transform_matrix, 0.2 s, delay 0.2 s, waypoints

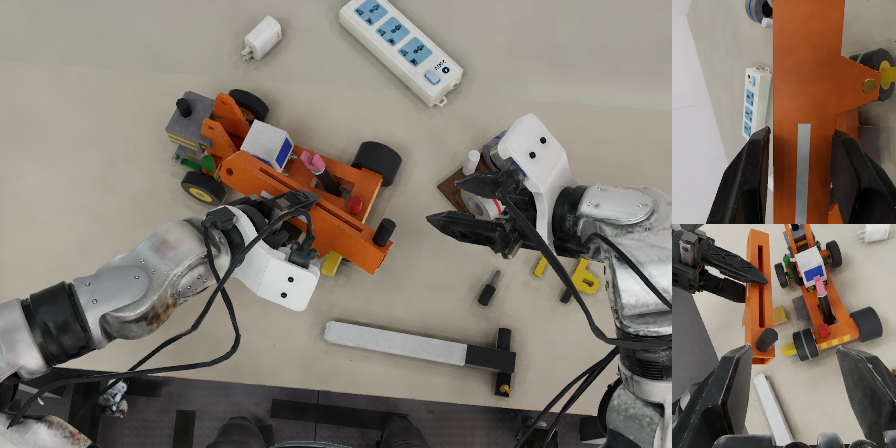R 324 -75 243, 21 80 -56, 86 -42 -28, 47. L 319 65 170, 59 -53 -62, -57 28 -78, 30. Camera 60 -6 935, 32 5 -95, 15 -99 0
right matrix: 0.464 0.861 0.209 0.324 0.422 -0.422 0.802 -0.075 0.779 -0.284 -0.559 0.243; gripper: 0.047
left matrix: -0.579 -0.566 0.587 0.319 -0.804 0.278 -0.526 0.065 0.134 -0.776 -0.616 0.170; gripper: 0.030

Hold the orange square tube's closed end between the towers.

right matrix: 0.467 0.859 0.210 0.326 0.422 -0.425 0.801 -0.074 0.777 -0.286 -0.561 0.243; gripper: 0.048
left matrix: -0.594 -0.367 0.716 0.346 -0.790 0.098 -0.605 0.033 0.152 -0.925 -0.348 0.205; gripper: 0.014
